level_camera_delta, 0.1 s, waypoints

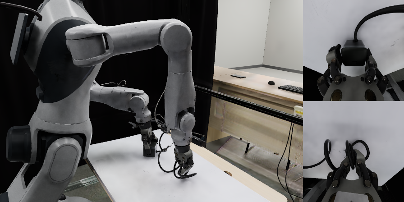R 140 598 952, 14 98 12, 63 0 -77, 0. L -5 608 1176, 21 98 -5, -22 0 -98, 70. Camera 646, 0 29 96, 100 0 0

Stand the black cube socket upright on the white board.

R499500500500500500541 L500499500500500500520
